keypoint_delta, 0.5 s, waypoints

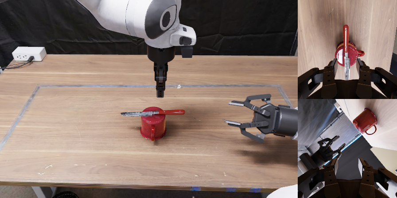R 231 482 505, -97 0 26, -17 76 -62, 43. L 29 459 595, 0 100 -1, -2 -1 -100, 38. Camera 651, -1 65 76, 100 1 0

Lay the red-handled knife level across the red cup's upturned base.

R500500499500499500500500501 L500503501501500497500499506
